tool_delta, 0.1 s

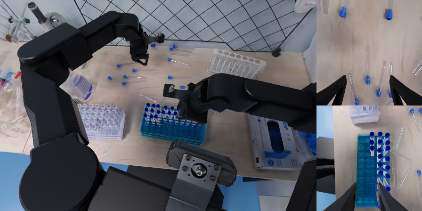R 48 513 216, -47 88 7, 17 1 99, 32. L -81 620 519, 19 98 0, 3 0 -100, 64. Base. Camera 722, -3 91 42, 100 4 0

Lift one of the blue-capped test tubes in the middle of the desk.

R498503496498498499501 L496501509499498500501 B500500500
